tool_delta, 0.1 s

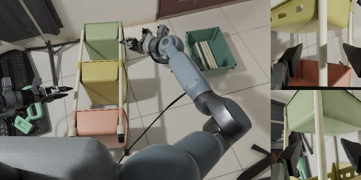R -80 796 666, -66 55 51, 65 76 2, 64. L -326 798 416, 73 53 42, 58 -82 2, 65. Camera 1116, -4 89 46, 100 4 0

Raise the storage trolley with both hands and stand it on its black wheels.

R498498529500500500498 L499501529500500500498
